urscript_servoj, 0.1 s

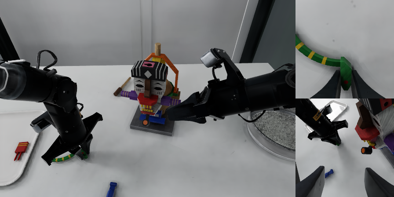R joints 7 87 -47 76 56 -83, 298 -85 185, 25 81 -52, 73 -52 -45, 47. L joints -23 110 -63 -2 44 -75, 317 157 17, 3 -2 -100, 81 -59 4, 13. Camera -2 -21 470, 76 1 -65, 0 -100 -1
servoj([0.1286, 1.5209, -0.8149, 1.3325, 0.9704, -1.4473]) # right
rq_move(134) # right
servoj([-0.3991, 1.9118, -1.1019, -0.0330, 0.7734, -1.3150]) # left
rq_move(223) # left

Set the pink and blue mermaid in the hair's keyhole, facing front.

rq_move(133) # right
servoj([-0.4027, 1.9094, -1.0979, -0.0298, 0.7656, -1.3229]) # left
rq_move(181) # left
